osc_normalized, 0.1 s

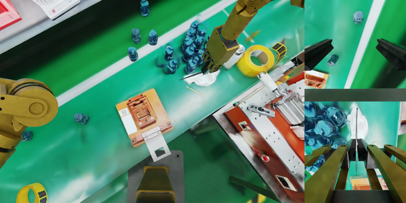R 504 -202 100, 0 1 -100, -93 -36 0, 3. L 281 497 181, 1 1 -100, 64 77 2, 91. Camera 201 -3 766, 25 2 -97, 1 -100 -2

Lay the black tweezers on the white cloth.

[0.004, -0.017, -0.069, -0.001, 0.006, -0.006, 1.00, 0.000, 0.000, 0.000, 0.000, 0.000, 0.000, -1.00]
